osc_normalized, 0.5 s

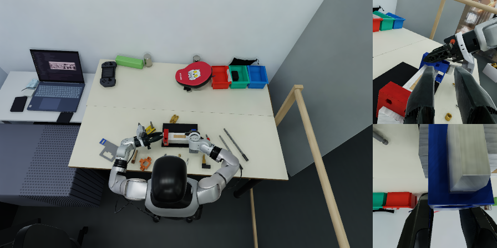R 357 -88 91, 71 1 -71, -1 100 0, 24. L 296 84 161, 35 -94 5, -89 -31 33, 18. Camera -155 -40 1126, 48 0 -88, 3 -100 2

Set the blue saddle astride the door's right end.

[-0.007, 0.001, -0.034, -0.002, 0.020, -0.004, 1.00, 0.000, 0.000, 0.000, 0.000, 0.000, 0.000, 0.56]
